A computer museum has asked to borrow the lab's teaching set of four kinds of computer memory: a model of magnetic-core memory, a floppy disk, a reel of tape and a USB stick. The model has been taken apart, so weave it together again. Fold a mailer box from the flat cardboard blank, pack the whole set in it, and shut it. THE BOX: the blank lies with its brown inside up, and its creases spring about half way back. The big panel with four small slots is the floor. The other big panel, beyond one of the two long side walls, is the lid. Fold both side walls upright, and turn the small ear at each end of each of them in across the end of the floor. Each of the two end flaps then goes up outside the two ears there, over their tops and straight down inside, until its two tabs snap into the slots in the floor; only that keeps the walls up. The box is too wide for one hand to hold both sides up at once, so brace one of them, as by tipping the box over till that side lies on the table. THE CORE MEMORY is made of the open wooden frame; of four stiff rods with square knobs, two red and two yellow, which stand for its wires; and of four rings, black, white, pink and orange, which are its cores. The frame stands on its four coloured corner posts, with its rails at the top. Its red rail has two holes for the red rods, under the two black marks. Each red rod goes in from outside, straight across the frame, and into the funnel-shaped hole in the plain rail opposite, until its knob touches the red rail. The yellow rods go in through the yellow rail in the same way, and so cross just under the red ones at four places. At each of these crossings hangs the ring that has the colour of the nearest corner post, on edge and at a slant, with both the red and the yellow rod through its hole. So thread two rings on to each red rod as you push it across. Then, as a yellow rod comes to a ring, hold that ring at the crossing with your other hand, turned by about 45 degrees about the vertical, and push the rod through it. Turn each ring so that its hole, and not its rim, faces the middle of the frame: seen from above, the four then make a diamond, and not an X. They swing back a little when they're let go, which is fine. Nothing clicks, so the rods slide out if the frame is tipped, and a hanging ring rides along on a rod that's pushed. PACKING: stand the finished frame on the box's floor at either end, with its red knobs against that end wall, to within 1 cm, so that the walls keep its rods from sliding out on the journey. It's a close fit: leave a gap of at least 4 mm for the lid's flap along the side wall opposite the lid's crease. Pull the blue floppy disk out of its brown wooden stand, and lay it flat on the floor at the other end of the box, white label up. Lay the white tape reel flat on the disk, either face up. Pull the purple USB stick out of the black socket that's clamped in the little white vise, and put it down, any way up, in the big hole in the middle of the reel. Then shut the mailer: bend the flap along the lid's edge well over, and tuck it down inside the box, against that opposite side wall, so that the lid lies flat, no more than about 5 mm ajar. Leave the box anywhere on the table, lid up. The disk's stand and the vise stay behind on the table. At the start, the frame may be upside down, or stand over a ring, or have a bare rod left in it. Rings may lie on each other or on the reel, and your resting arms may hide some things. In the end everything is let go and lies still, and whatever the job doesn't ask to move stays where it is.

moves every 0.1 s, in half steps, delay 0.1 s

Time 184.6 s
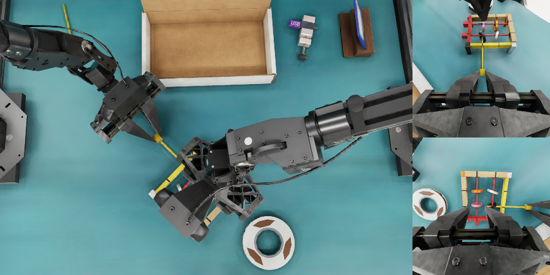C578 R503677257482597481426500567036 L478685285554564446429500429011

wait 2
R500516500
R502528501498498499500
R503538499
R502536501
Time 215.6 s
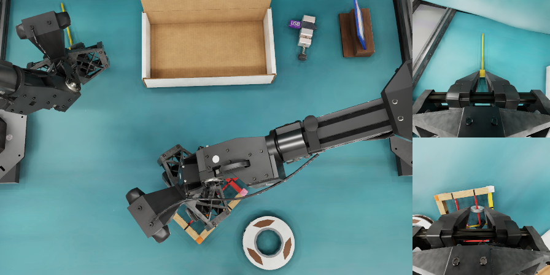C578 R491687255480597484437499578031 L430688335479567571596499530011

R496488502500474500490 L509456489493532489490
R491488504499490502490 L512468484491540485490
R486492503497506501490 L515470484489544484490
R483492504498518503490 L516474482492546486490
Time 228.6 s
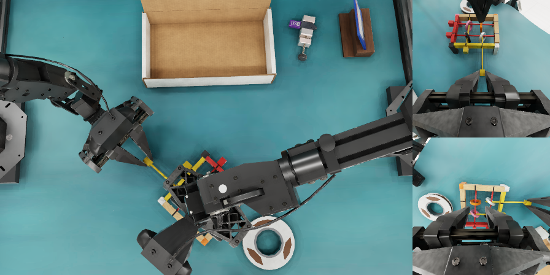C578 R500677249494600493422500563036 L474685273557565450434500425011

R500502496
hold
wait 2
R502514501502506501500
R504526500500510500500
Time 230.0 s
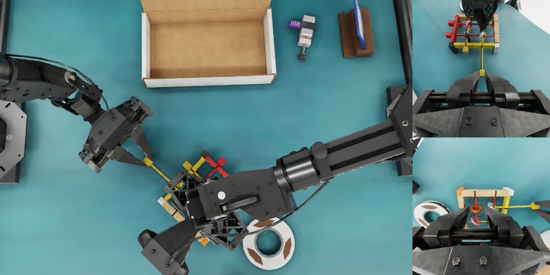C578 R500684247493599493426500567036 L473685273557565450434500425011

R510522506
R510516504
R511512505
R510510504
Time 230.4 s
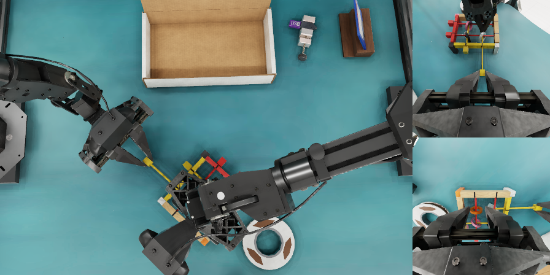C578 R500686247493599493426500567036 L473685273557565450434500425011

R510510506
R511510505
R507508504
R504504500
hold
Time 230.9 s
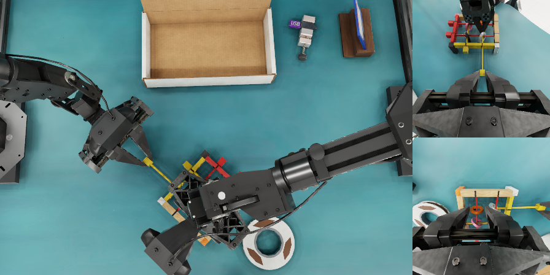C578 R501687248494600493426500567036 L473685273557565450434500425011

hold
hold
R499500502500500500465
R500498500500502500465
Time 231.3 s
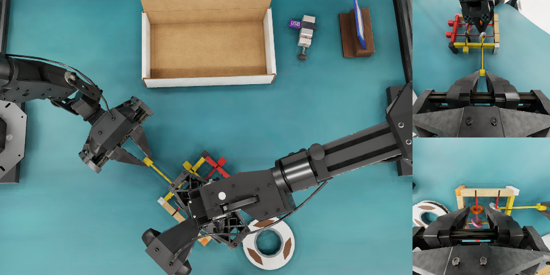C578 R501687248494600493426500567034 L473685273557565450434500425011

R500500500500502500470
R500500500500500500470
R500500500500500500470
R500496500
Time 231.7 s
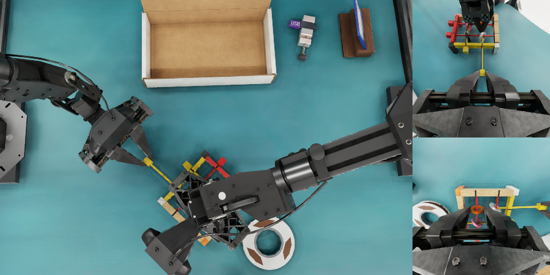C578 R501687248494600493426500567031 L473685273557565450434500425011

R500492500
R501490498
R501488498
R498488496499494502490
R494488494499490502490
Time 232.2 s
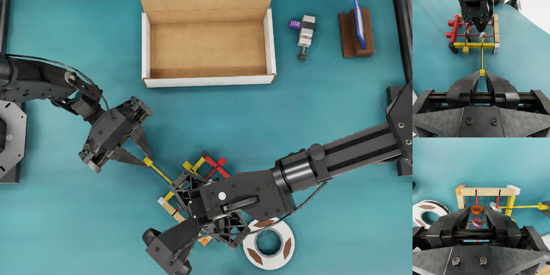C578 R502687248495600494426501567031 L473685273557565450434500425011

R493488493499482502490
R489488491501478503490
R488490492500470504490
R490492494498464503490
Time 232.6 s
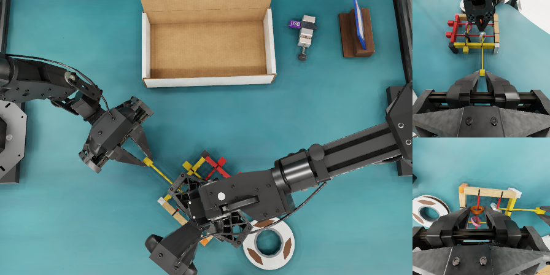C578 R502686248496600494419501558031 L473685273557565450434500425011

R492494495499460502490
R490492496499460502490
R489494498499460502490
R491492499499460502490
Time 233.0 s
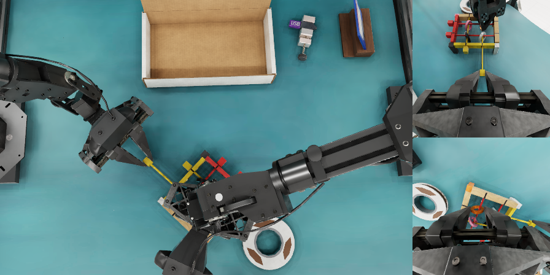C578 R502686247498600492406501535031 L473685273557565450434500425011

R490494501499460502490
R490494501499460502490
R489494502498462503490
R491492504499462502490
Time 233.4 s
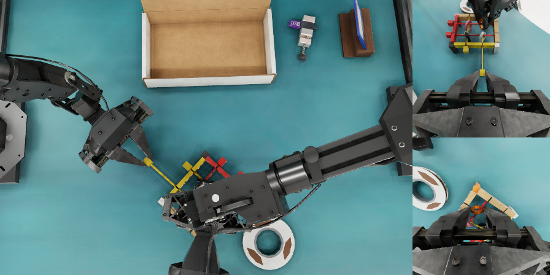C578 R503686246500600492400501509031 L473685273557565450434500425011

R491494504499478502490
R491492504499492502490
R488492504
R488492504
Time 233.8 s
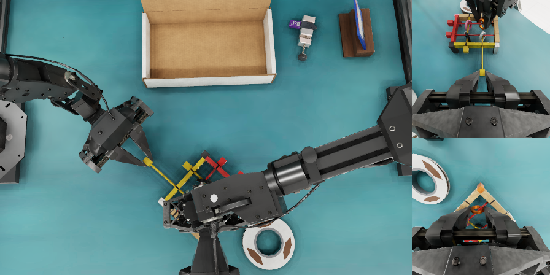C578 R503686246501600492400501495031 L473685273557565450434500425011

R488492504
R488492504
R492494505
R493498503
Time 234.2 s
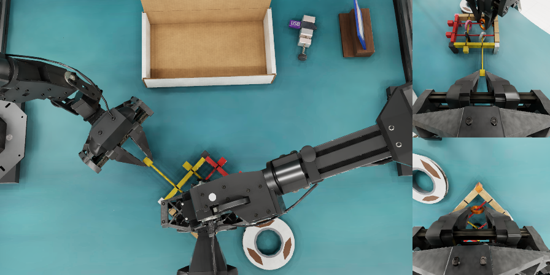C578 R502686246501600492400500495031 L473685273557565450434500425011

hold
hold
hold
hold
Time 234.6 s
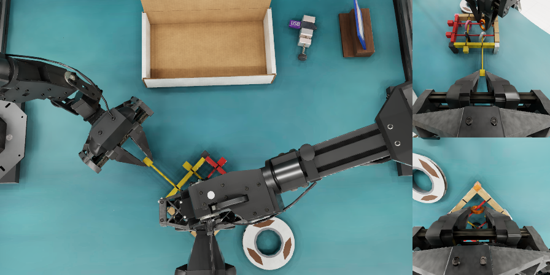C578 R501685246500600491400500495031 L473685273557565450434500425011

R503500499 L501500498
R506502499500498500490
R506500499 L503500499
R508500498 L504500498500502500490
R508500498 L506500499
R507498497 L506498499502504501490
R507500500 L509498496
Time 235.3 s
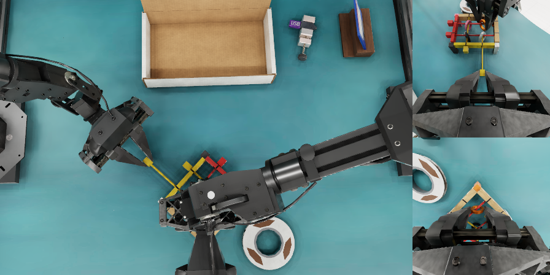C578 R501686246500600491400500495031 L474685273557565450434500425011

R507500500 L514500492
R506498499 L518498490
R503496499 L516498486
R501494498 L517498487
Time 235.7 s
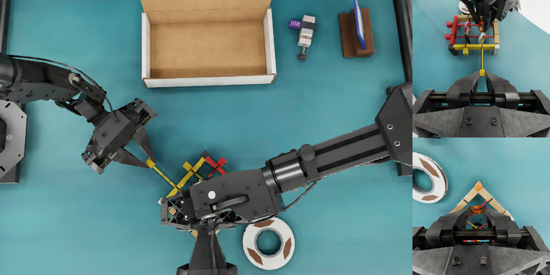C578 R502686247501600491400501495031 L475685272556566449433500426011

R499492497 L517498487
R498494499 L517498487
L517498487
L517498487
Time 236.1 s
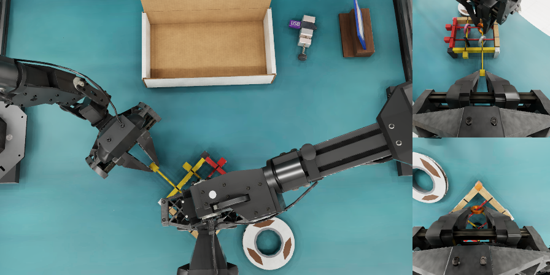C578 R502686247501600491400500495031 L477685270556566449432500426011

L517498487
L517498487
L519498488
L517498487
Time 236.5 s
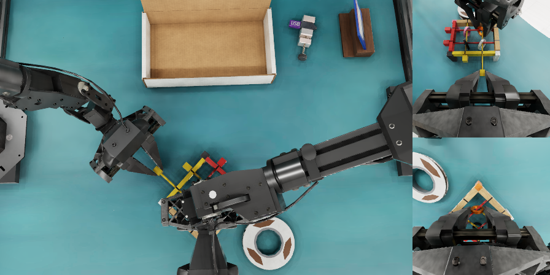C578 R502686247501600491400500495031 L479685268556566449432500426011

L517498487
L519498488
L517498487
L513498491
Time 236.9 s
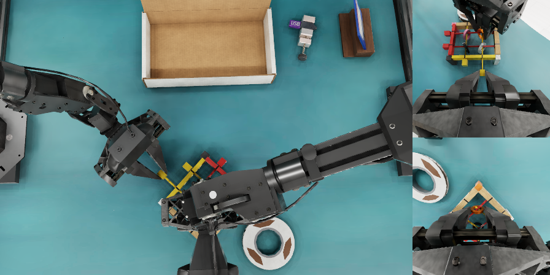C578 R502686246501600491400500495031 L481685266556566449432500426011

L508498495
L507498497
L507500497
L507498497
L508498498
